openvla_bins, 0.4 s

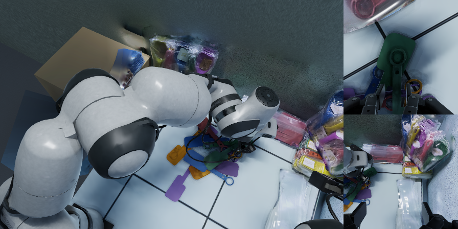R 369 158 549, 23 1 97, 90 38 -22, 90. L 248 118 971, -2 48 88, 52 76 -40, 38. Camera 954, 0 -47 -88

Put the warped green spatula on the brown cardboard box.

128 128 128 128 128 128 255 128 130 133 128 128 128 108
